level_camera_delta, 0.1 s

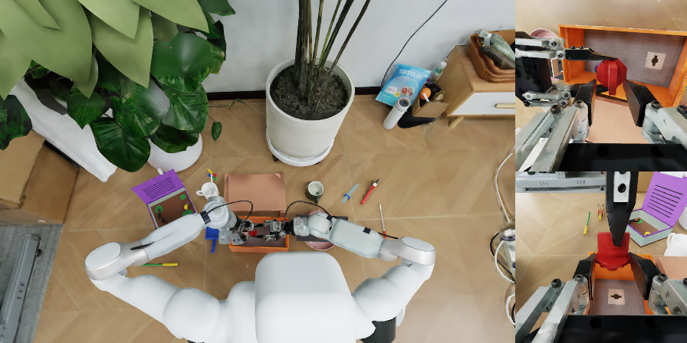R -41 1254 276, -93 36 -2, -3 -1 100, 37. L -54 1226 278, 38 92 1, -92 38 -1, 31. Camera 1506, -2 91 41, 100 2 0

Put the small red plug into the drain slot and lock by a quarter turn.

R500500500500500500463 L501505499500500500499
